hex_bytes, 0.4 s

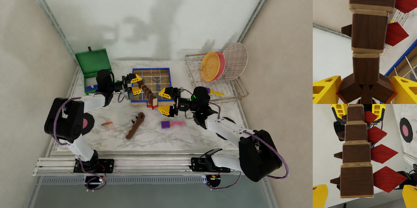R 33 603 369, -98 7 17, 1 94 -34, 81. L -75 632 493, 98 5 20, 3 93 -36, 53. Camera 854, 2 86 51, 100 -2 0

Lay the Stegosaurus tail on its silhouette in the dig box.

7FB7F88D08027F57CE2088047FB7FF800800800DE2
